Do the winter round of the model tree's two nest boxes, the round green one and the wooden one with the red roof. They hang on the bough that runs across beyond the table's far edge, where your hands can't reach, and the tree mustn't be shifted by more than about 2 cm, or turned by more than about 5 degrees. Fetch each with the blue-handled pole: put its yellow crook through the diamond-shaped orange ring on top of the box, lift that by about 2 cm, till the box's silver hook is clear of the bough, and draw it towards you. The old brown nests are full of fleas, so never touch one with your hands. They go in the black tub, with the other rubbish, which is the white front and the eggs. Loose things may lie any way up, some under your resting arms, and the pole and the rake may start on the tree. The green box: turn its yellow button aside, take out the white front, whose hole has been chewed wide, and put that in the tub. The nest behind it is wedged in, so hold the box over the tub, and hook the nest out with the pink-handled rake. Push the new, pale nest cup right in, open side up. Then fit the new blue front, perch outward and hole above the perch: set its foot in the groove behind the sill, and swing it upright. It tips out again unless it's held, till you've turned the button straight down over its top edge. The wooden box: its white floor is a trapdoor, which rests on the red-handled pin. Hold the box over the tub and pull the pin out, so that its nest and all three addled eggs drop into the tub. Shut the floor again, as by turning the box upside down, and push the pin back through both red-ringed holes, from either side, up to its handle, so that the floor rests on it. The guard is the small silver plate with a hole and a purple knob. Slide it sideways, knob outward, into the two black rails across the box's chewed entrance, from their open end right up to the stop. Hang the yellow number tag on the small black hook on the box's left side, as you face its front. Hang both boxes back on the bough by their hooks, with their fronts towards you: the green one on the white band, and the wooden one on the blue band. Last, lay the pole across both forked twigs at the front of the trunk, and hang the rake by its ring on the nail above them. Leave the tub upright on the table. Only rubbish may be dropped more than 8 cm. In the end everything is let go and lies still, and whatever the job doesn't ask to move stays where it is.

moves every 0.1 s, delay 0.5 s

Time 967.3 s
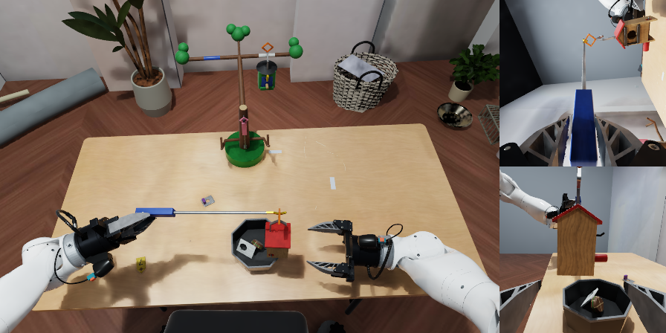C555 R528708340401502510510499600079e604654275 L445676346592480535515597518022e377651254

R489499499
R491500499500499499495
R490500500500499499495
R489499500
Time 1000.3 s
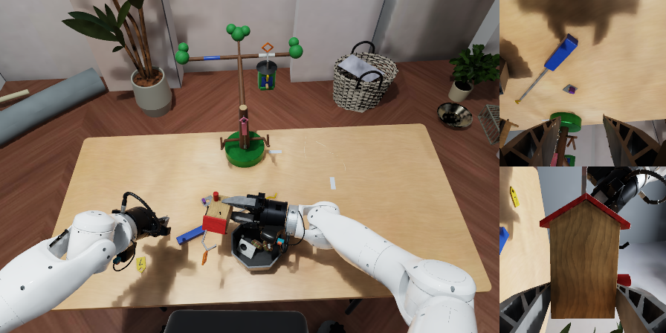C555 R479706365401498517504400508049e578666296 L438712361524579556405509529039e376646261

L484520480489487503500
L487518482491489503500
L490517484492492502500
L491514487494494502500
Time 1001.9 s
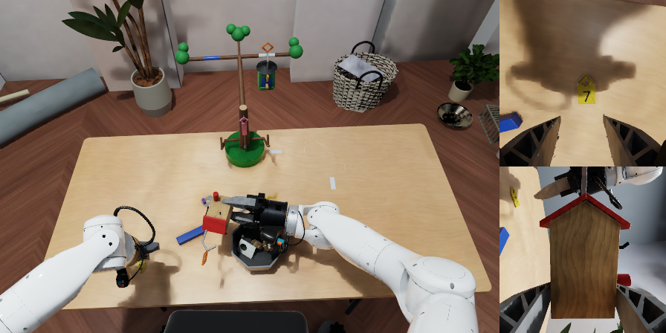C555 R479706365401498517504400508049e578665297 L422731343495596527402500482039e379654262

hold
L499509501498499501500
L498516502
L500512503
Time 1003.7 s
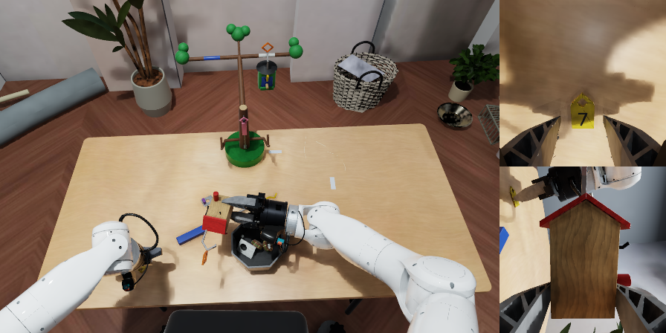C555 R479706365402498517504400508049e578665297 L421742344494597525402499480039e382660263

L500503497499500500478
L500503497499500500478
L500503497
L500503497
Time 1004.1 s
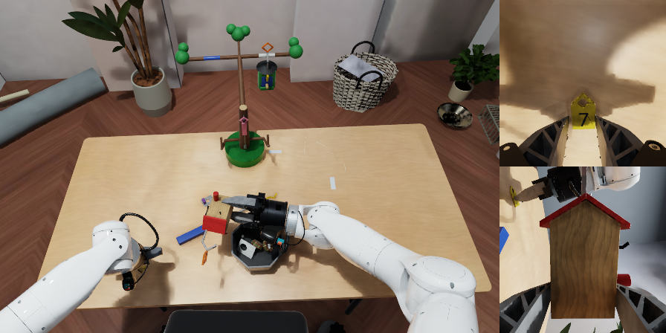C555 R479706365402498517504400508049e578665297 L421742344494597525402499480023e382661263

L500503497
L500503497
L500503497
L500503497
L500503497
L500503497
L500492497
L500480497
L501471501
L502468504
L512461507502503500490
L521454510503505500490
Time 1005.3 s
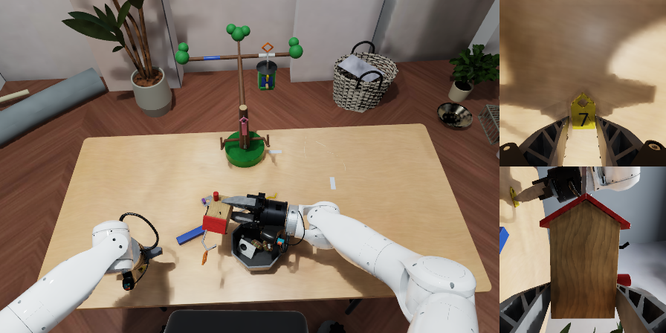C555 R479706365402498517504400508049e578665297 L421741343494597523402499480023e381659263

L528450512504506499490
L530449513504507499490
L533451514504507499490e504493527
L535453515505507499490e503484533
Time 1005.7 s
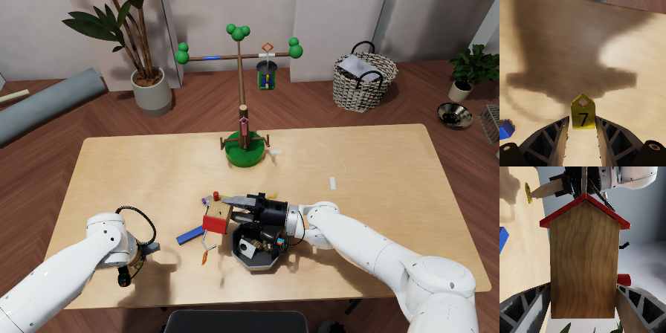C555 R479706365402498517504400508049e578665297 L423729343494597523402499481023e380656264

L537456515505509500490
L539458516505509500490
L542462517505509501490e510469541
L544466517506510501490e514471541
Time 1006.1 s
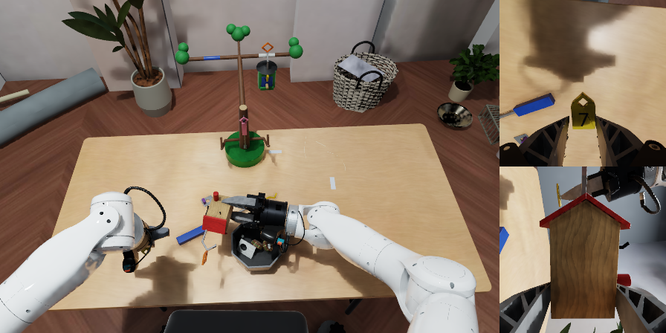C555 R479706365402498517504400508049e578665297 L436708347498596527400501491023e382653274

L540477515505509501490
L535486513504508501490
L531492511503507500490
L519495508503504500490
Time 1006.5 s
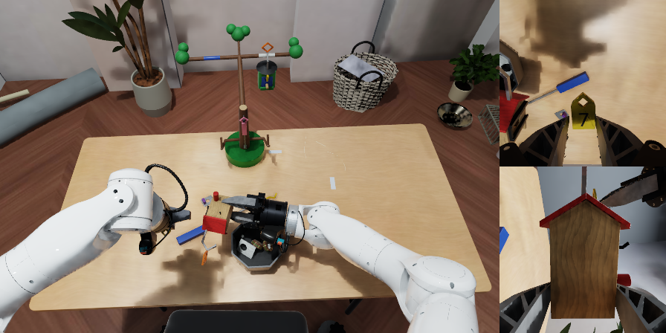C555 R479706365402498517504400508049e578665297 L451694352502595532400501502023e385646286

L516499506502503500490e506486511
L517502506502504500490e507483512
L514501507502504501490
L513501504501502501490
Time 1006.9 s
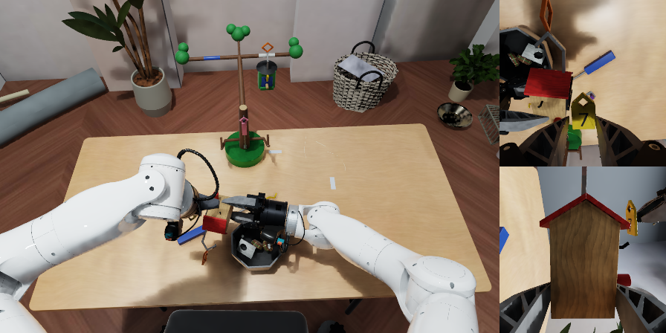C555 R479706365402498517504400508049e578665297 L466687357506593537401501514023e391640298

L511501504502502501490
L509501503e503483507
L508501502501502500490e502479506
L505499504
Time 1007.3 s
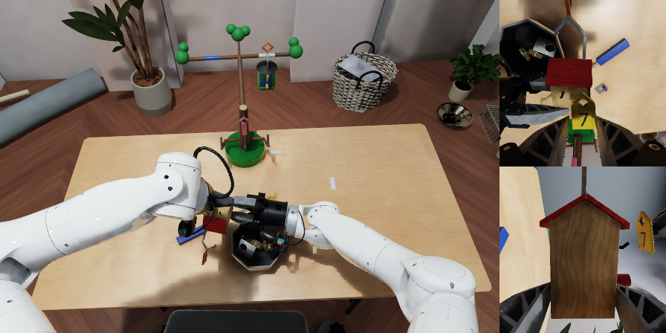C555 R479706365402498517504400508049e578665297 L473688359508592539402501519023e394637302

L506500503
L508500503501502500490
L505500503e502485504
L501500501e501485502
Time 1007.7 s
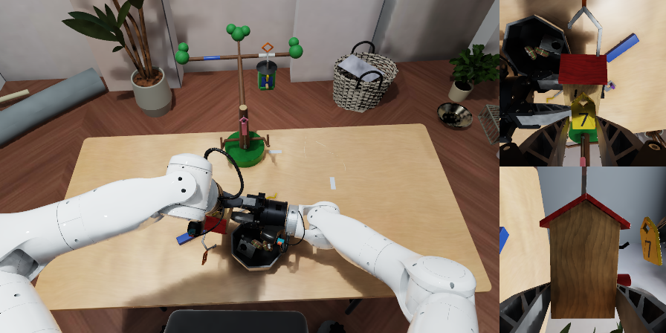C555 R479706365402498517504400508049e578665297 L477688360509591540402500521023e397634305

L498498501
hold
hold
L500503501499500501490
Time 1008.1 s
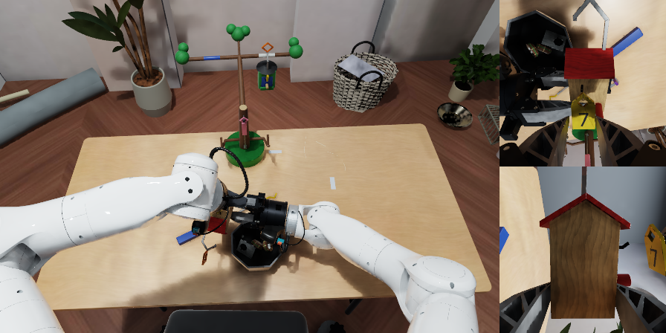C555 R479706365402498517504400508049e578665297 L479689360510591541403500523023e398632307

L500507501498501502490
L501510501498501502490
L501510500498501502490e504491504
L501508499e503489503
L500504501
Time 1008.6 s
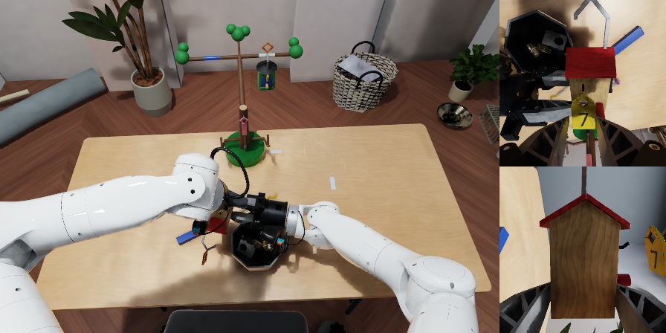C555 R479706365402498517504400508049e578665297 L479689361509591541403499523023e398629307

L501504501
L501504501
L501505501e502493501
L501505501e502492502
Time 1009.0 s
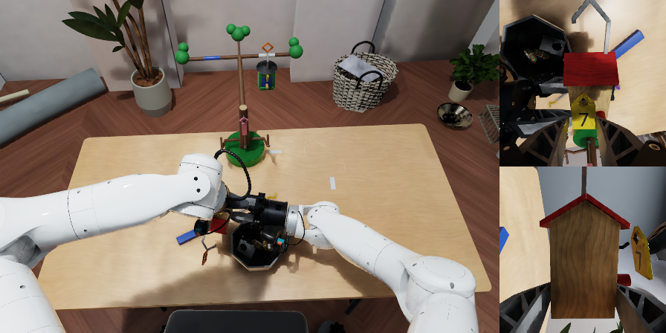C555 R479706365402498517504400508049e578665297 L479693361507592538403497524023e400628308

L500503502
L501503502
L501503501500500500514
L501502500500501500510
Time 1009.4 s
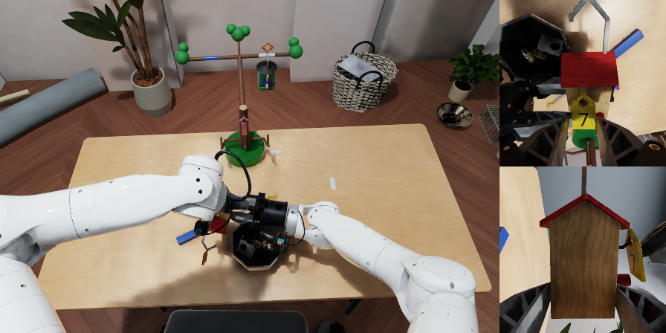C555 R479706365402498517504400508049e578665297 L479694361507592538403498524023e400627309

L501501499500501500507
hold
hold
hold
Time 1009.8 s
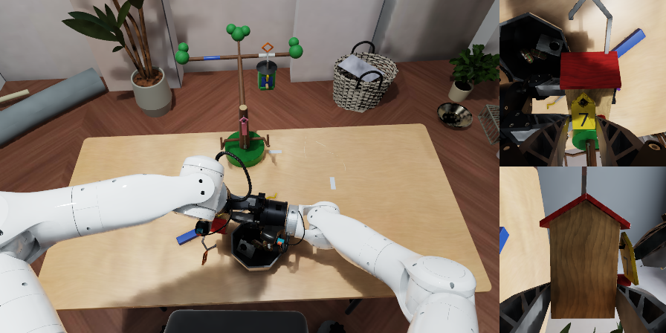C555 R479706365402498517504400508049e578665297 L479695362507592539403497524024e401625309

hold
hold
L499493497
L499486495
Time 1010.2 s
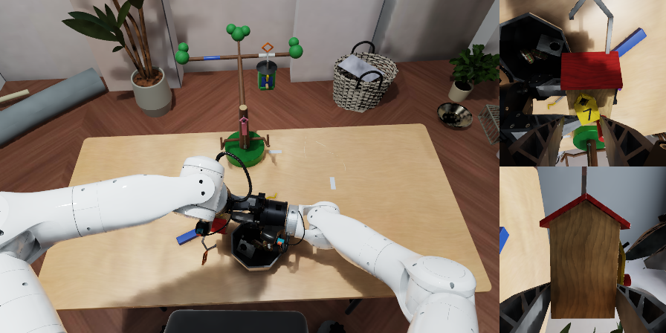C555 R479706365402498517504400508049e578665297 L479695362507592539403497525032e401625309

L499481495
L499481494e497482497
L499488497e499485498
L499495501
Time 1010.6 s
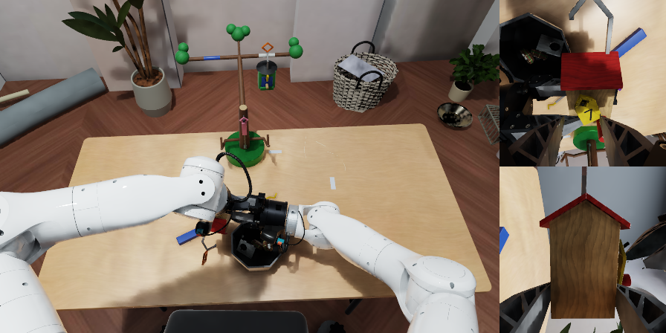C555 R479706365402498517504400508049e578665297 L479695361507592538403497525032e400624309

hold
hold
hold
hold
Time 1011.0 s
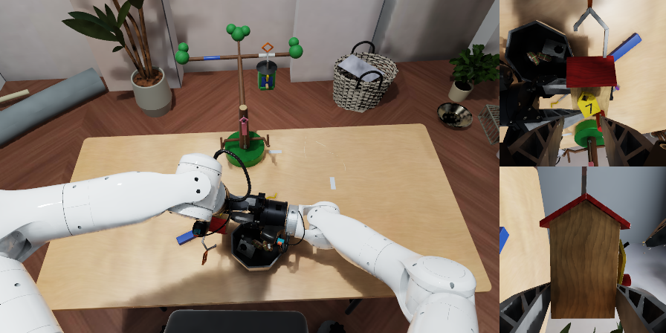C555 R479706365402498517504400508049e578665297 L479689359507592538403497525032e399621308

R513499494495505499490 L495495508499494499500
R527497489490509498490 L491492515497488499500
R526498486491507499490 L492492515498489500500
R524496486491507499490 L493497515499490499500
R528496485489509499490 L491501517499488499500e508489505
R525496487492508499490 L492502514499489500500e508487504
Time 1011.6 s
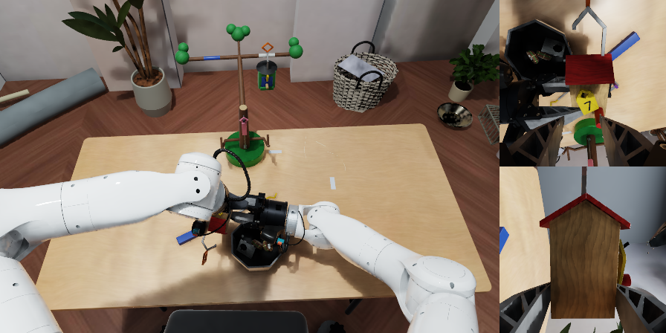C555 R482706364403500523503401513049e583663294 L477688360506593537402498519032e400620308

R524497486491507499490 L490507515499489500500
R528496485489509499490 L489515517498487500500
R525497487491507498490 L491516513498490500500
R522497486491507499490 L492522512498490500495
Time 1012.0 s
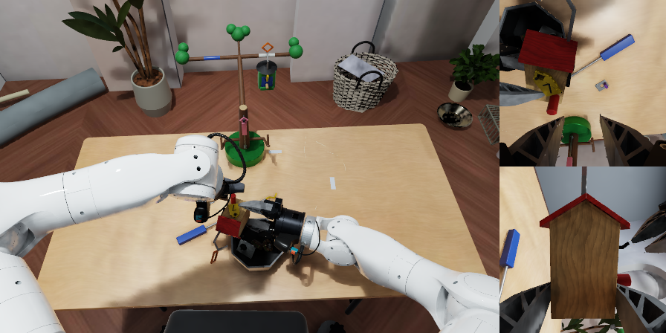C555 R494705359406506535504404526049e596659285 L474687366501594535400500503032e402618310

R525496487490509500490 L491528515498487500495e513504508
R522498486491507500490 L492527512498489500500e512502508
R519498487492506501490 L491526512499491500500
R520497487491508502490 L491531512499490500500
